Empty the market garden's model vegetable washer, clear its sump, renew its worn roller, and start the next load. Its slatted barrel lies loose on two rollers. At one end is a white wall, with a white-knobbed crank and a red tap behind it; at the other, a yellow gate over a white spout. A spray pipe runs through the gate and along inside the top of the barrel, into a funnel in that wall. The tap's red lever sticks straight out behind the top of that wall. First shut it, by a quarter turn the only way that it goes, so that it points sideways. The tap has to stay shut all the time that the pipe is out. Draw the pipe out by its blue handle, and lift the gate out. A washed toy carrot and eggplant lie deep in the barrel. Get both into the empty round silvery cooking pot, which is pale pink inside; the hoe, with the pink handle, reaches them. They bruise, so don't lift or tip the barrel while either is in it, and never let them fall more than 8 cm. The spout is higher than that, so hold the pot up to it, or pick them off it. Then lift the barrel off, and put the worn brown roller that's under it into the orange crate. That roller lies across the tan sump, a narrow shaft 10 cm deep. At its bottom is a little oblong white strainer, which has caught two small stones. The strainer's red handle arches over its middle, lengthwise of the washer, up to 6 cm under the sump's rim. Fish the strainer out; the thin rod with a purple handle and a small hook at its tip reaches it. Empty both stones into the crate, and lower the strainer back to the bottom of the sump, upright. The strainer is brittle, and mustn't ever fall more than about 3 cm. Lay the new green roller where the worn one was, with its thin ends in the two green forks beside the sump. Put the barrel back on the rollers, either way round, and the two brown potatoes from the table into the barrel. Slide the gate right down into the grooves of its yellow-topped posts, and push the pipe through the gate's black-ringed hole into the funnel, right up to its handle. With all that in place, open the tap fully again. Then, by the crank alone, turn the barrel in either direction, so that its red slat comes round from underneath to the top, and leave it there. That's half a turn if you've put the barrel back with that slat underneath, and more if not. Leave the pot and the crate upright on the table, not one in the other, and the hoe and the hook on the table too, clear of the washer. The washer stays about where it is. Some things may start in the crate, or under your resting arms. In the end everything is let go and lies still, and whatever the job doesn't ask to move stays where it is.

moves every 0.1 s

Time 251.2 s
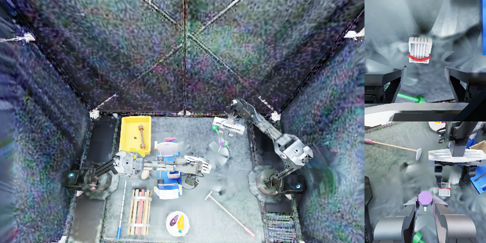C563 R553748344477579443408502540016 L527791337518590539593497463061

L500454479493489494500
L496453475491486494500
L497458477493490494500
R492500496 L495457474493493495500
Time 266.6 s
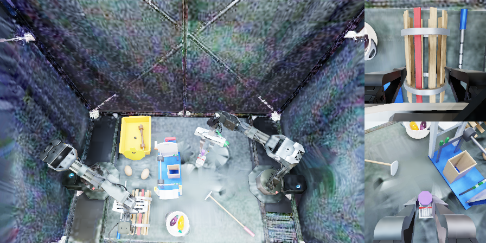C563 R529756333471580447412500548016 L448773270506599484600494498061

hold
hold
hold
hold
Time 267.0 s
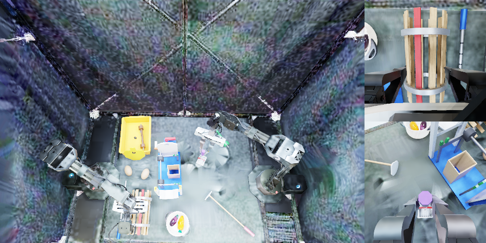C563 R529756333471580447412500548016 L448773270506599484600494498061

hold
hold
hold
hold
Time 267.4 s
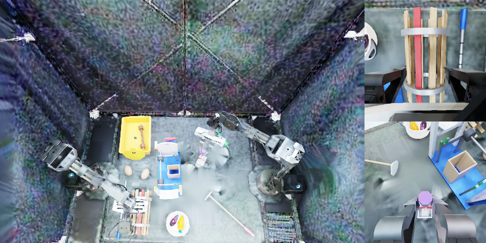C563 R529756333471580447412500548016 L448773270506599484600494498061

hold
hold
hold
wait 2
R492492497500506500490
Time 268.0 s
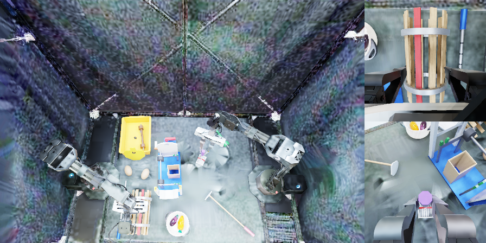C563 R529756333471580447413500549016 L448773270506599484600494498061

R484484494500511500490
R475474491501516501490
R471470489501519501490
R469468489501520501490
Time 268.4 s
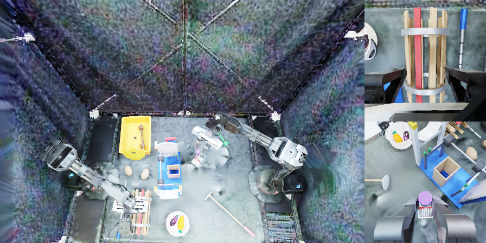C563 R520748330461580454425501566016 L448773270506599484600494498061

R469469489501520501490
R469470491501520501490
R470471490501520501490
R470473491501520501490
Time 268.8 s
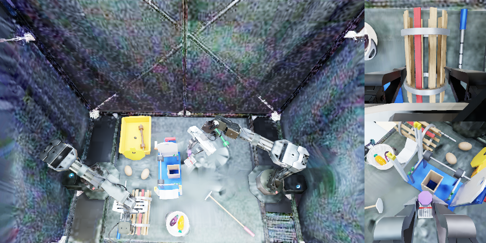C563 R510738326451580466445501583016 L448773270506599484600494498061

R470474490502520501490
R469476490502520500490
R469478490502520500490
R469483492501520500490
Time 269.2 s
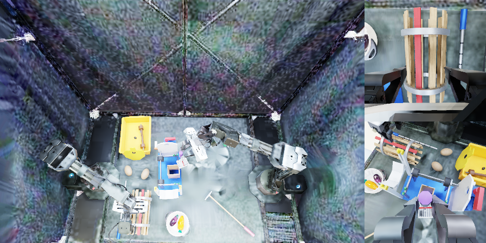C563 R499728322444580481468500595016 L448773270506599484600494498061

R469489493501521499490
R472496494502519499490
R474503493502517499490
R482513497502511499490
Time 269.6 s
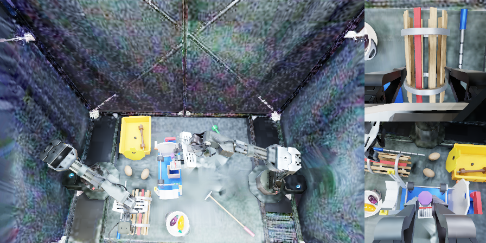C563 R491725318441580494491500600016 L448773270506599484600494498061

R489520500502506499490
R494522504501503499490
R496521504
R498520502
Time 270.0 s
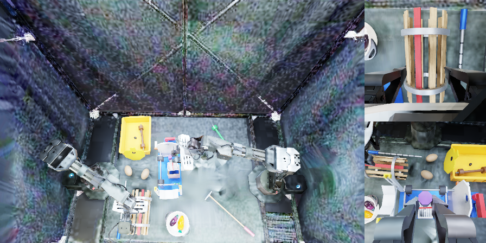C563 R489728318440580497494499600016 L448773270506599484600494498061

R499520502
R499520502
R500518501
R500517501
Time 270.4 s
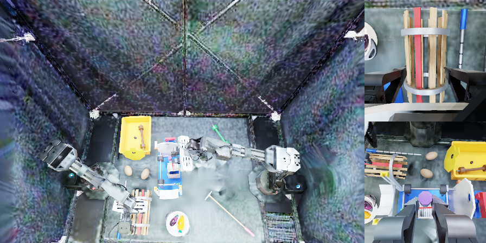C563 R488732318440580497495499600016 L448773270506599484600494498061

R501515501
R501512501
R501508501
R501506501
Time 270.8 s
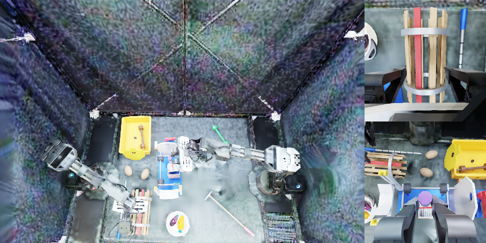C563 R488734318441580498495500600016 L448773270506599484600494498061

R501506502
R501506501
R501506501
R501506502
R501506501
R501505501
R500503501
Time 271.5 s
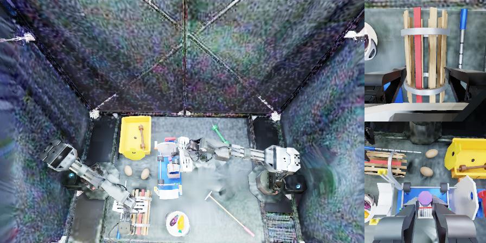C563 R488735318441581497495499600016 L448773270506599484600494498061

hold
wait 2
R499504500500504500490
R498508500500507500490
R498511499500505500490
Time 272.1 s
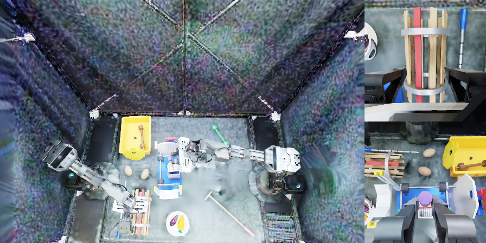C563 R488737319441581500499499600016 L448773270506599484600494498061

R500512498
R500512499
R501512500
R500512499
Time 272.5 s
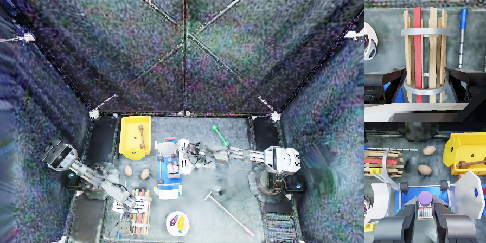C563 R488742318441581501500499600016 L448773270506599484600494498061

R501511500
R501506500
R501506499
R500505499
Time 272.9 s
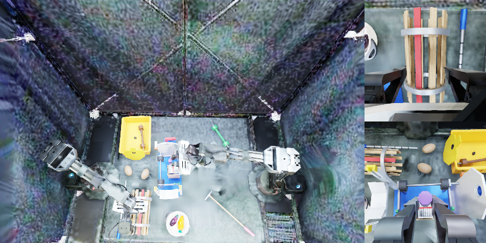C563 R488745319441581501501499600016 L448773270506599484600494498061

R500506499
R500506499
R501507499
R501507499
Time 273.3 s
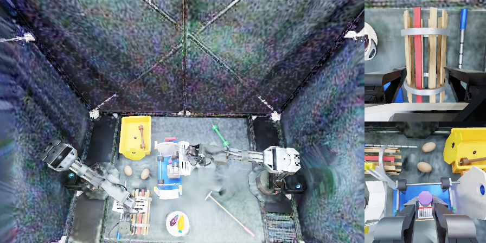C563 R488748319441581501501499600016 L448773270506599484600494498061

R500504499
hold
hold
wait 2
R501503499
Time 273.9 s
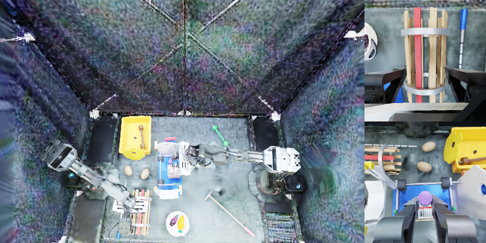C563 R488748319441581501501499600016 L448773270506599484600494498061

R501506499
R500508500
R500507499
R500507499
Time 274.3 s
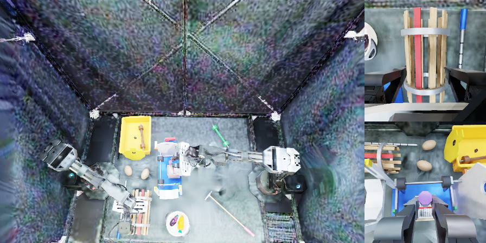C563 R488751318441581501501499600016 L448773270506599484600494498061

R500508499
R500509499
R500508499
R500509499
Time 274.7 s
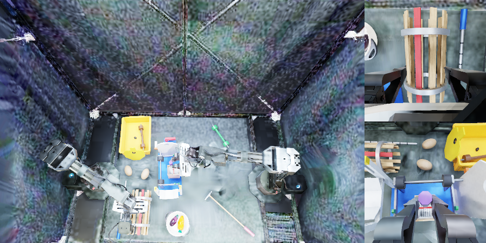C563 R488753318441581501501499600016 L448773270506599484600494498061

R500510500
R500510500
R500511500
R499510500
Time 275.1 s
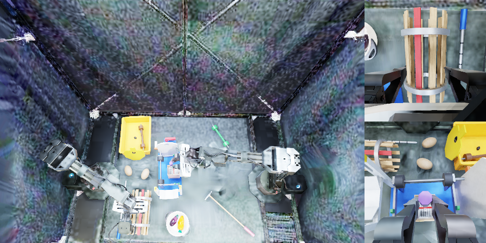C563 R488755318441580501501499600016 L448773270506599484600494498061

R499512499
R500513500
R499512499
R500513499
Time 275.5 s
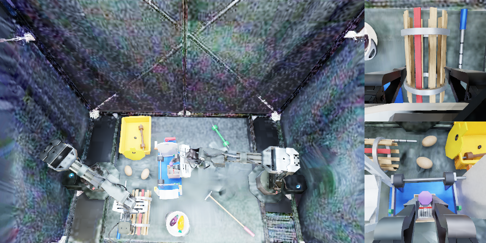C563 R488758318440580501501499600016 L448773270506599484600494498061

R499513499
R499512499
R499512500
R500512499
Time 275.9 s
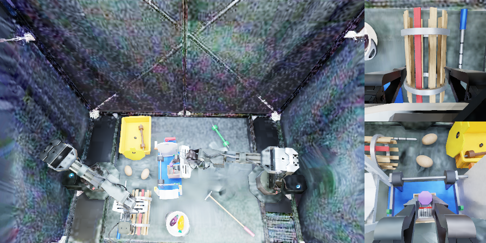C563 R488761318440580501501499600016 L448773270506599484600494498061

R500513500
R499513500
R499512500
R500513500
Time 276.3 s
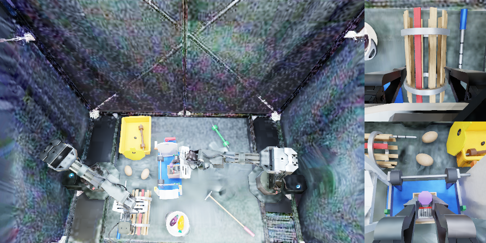C563 R488764318440580501501499600016 L448773270506599484600494498061

R500512499
R500513500
R499512500
R500513500
